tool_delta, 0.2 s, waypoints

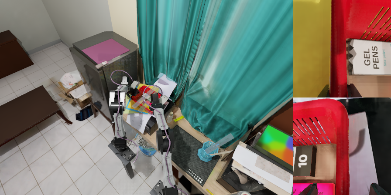R 113 996 729, 29 71 64, 77 23 -60, 41. L -82 1012 880, 56 71 44, 76 -22 -61, 10. Camera 1264, 0 78 63, 100 0 0

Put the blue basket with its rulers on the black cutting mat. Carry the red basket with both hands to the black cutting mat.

R494500510500501502499 L500500500500500500490
